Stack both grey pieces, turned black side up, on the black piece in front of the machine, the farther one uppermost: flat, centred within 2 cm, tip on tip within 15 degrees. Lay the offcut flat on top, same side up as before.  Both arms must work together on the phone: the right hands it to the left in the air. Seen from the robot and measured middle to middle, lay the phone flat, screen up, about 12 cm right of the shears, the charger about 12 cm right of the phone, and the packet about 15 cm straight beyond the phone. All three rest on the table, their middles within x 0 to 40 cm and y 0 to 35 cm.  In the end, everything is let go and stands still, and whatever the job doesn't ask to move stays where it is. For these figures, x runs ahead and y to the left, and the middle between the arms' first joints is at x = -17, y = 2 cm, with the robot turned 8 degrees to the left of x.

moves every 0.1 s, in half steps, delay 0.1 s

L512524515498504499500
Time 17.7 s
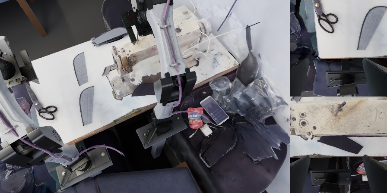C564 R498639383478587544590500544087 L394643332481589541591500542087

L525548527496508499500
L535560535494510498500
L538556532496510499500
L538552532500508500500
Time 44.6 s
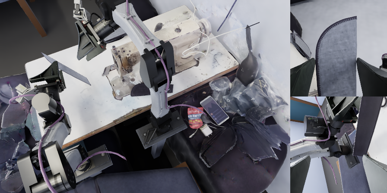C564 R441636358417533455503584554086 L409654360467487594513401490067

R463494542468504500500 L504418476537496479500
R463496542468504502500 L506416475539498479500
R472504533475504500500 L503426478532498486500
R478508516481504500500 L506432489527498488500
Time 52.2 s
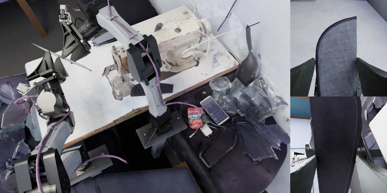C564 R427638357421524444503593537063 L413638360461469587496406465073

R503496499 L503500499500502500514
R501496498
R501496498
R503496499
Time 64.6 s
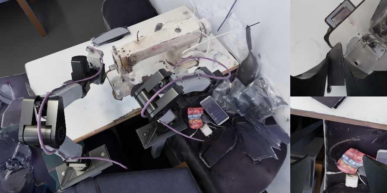C564 R547706348472588537582502557086 L448697379529556578595495468025

R561504482497528495500 L529436438509502486500
R547500486497520495500 L527434465513502487500
R544504483497522497500 L536440468511502487500
R547510480497528497500 L546452458504504489500
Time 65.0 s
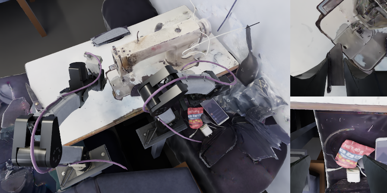C564 R553708346477589540588502547086 L451694368531556577595491469025

R551516473497534497500 L555456445500504487500
R535512478496524499500 L541450472508502488500
R523520474495526503500 L551450486505504491500
R523528470495528503500 L570454486497506495500
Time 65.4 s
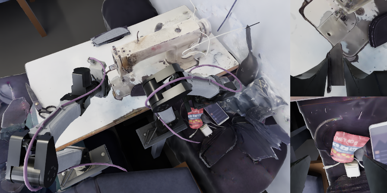C564 R560710343485589543594500534086 L457694358533561572594488467025

R524538461494534504500 L587448487495510496500
R508532469496526507500 L565428513508504494500
R503544472495524509500 L568422529514504496500
R503558472496524507500 L580432527509504499500
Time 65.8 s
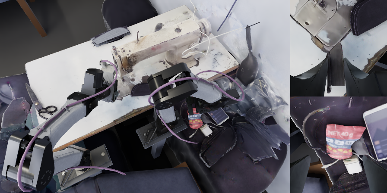C564 R565716339492589545598499520086 L467694352534569564592488463025

R503572467495528509500 L597436524506508502500
R494552473495520509500 L573440527507504498500
R487528481495514509500 L574444531511502498500
R491510489496508505500 L584446533511504498500
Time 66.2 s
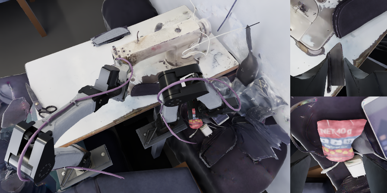C564 R566724336495589545599501510086 L478692351534573559590492458025

R493506489497506503500 L602448530511508499500
R495506490497504503500 L578450531510506495500
R494506492497504503500 L579454535515504492500
R496504494 L588460538517506493500
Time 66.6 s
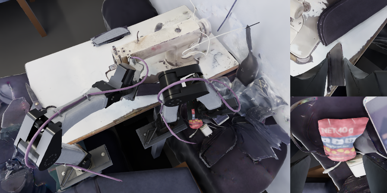C564 R566724336495589544600502509086 L489692352533576557588497453025

R496504494 L607466540520508492500
R497502497 L586460539518506489500
L575466553523504482500
L576472570529502476500
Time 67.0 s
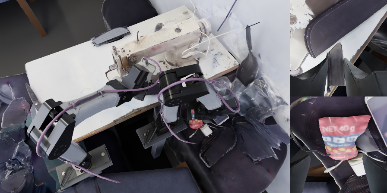C564 R565725335495590543600502508086 L499694355534573559586501449025

L581486574531506477500
L560508560528506480500
L539518547527506484500
L520526534521506488500
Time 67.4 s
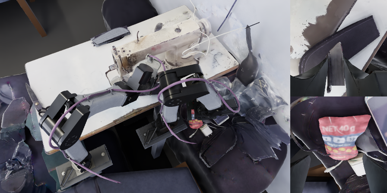C564 R565725335495590543600502508086 L508697365542559569586499448025

L514522526516506491500
L514512522511506491500
L513504517509504492500
L516500516507504492500
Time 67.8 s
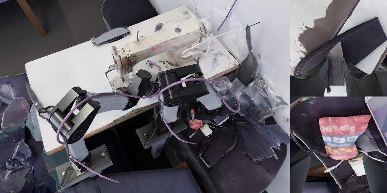C564 R565725335494590543600502508086 L508704366543555571585501448025

L516498514507506492500
L516496514507506492500
L516494514506504494500
L518494515507504492500
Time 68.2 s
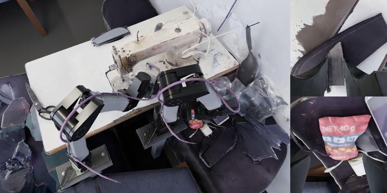C564 R565725335494590543600502508086 L508707366543556571585501448025

L518490515507504492500
L518486515505504491500
L518480515507504492500
L518476515507504492500
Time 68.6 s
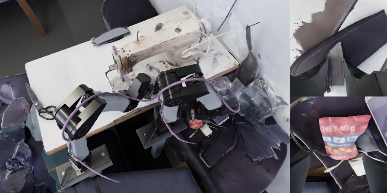C564 R565725335494590543600502508086 L508709366543556571585501448025

L518476515507504492500
L518476515507504492500
L517480512505504491500
L513482511504504493500
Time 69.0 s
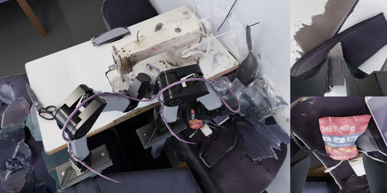C564 R565725335494590543600502508086 L509708367544554572585501448025

L512486508504504495500
L510488508
L509490505
L507490504
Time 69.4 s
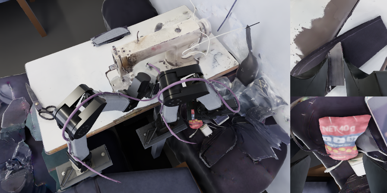C564 R565725335494590543600502508086 L510707368546552572584500446025

L505492504
L503496503
hold
hold
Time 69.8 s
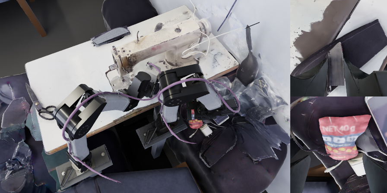C564 R565725335494590543600502508086 L510706368546551572584500446025

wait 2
R511512499516502497500 L500506500500500500490
R519524500527502494500 L500512500
R516522501527500496500 L498512499
R507518511520496496500 L497510497497500501523
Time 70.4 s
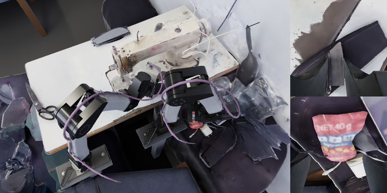C564 R567728333496587550600502504086 L511707369547551573584500446025

R508516515515494494500 L497506497497500501523
R504516512509496497500 L497506497497500501516
R503516509507496498500 L497506497
R504514508505498497500 L497506497
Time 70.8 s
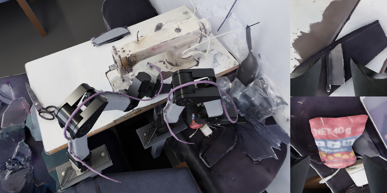C564 R567731335497585553600501505086 L511707369547551572584500446047

R504514508505498497500 L497504497
R502514507 L497504497
R501514509 L497504497
R501510509 L499502497
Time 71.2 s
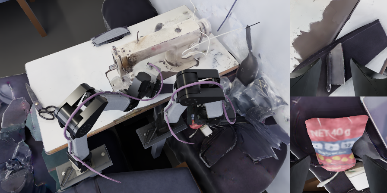C564 R568734335497585553600500505086 L510707368546551572584500446047

R500504506
R502500507
R502498507
R504498508
R504498508
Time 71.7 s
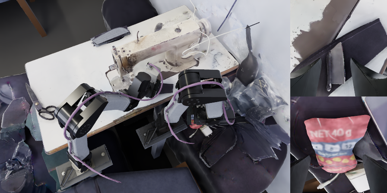C564 R567735335497584554600500505086 L510708368546552572584500446047

R503500505
hold
hold
hold
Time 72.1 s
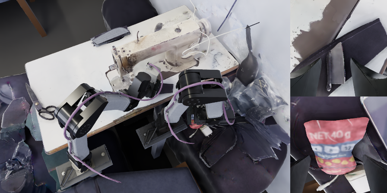C564 R568735336497583555600500505086 L510708368546552572584500446047

hold
hold
R502506501
R502512501
R497516501
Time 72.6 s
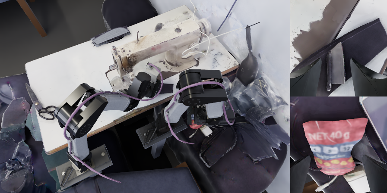C564 R568736336498583555600499506086 L510708368546552572584500446047

R496516501
R495516503500498500500
R497516503
R495510503
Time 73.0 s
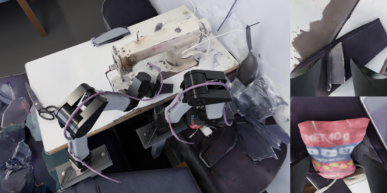C564 R568738336499583555600498506086 L510708368546552572584500446047

R495508503
R495508503
R495508503
R495508503
R495508503
R495508503
R495508503
R495508503499498502460
R495508503499498502460
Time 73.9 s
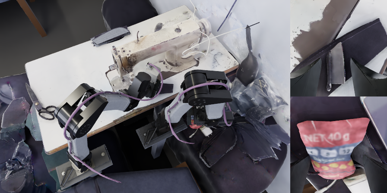C564 R568738336499583555600498505077 L510708368546552572584500446047

R497506503499498502464
R497506503499498502464
R497506503499498502464
R497506503
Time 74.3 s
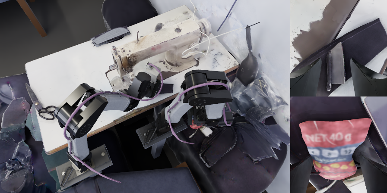C564 R568738336499583555600498505077 L510708368546552572584500446047

R497506503
R497506503
R497506503
R497506503
R497506503
R497506503
R497506503
R503486505 L491478495500498500500
R508464509 L482456490499496502500
R521438513 L472448470504488501500
R547416518499498489490 L465450452509480499500
R563406519501500485490 L454474436508472503500
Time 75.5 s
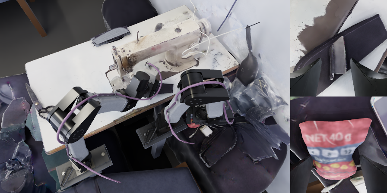C564 R567732337493583555600503508077 L506702363543553573586501448047

R548432514499502489490 L465492454503476503500
R525434521499498496490 L448490472504474501500
R498428531497494501490 L432486477503472499500
R495414539496490499490 L420484469503472499500
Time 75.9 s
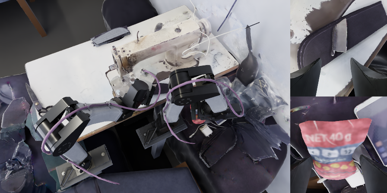C564 R567723340489583554599505511077 L499702355534554577590505456047

R511430531497494495490 L441484480503476497500
R497438527497496495490 L437486492501478496500
R474440527496496499490 L425490498499480496500
R460432531496494499490 L410486499498478493500
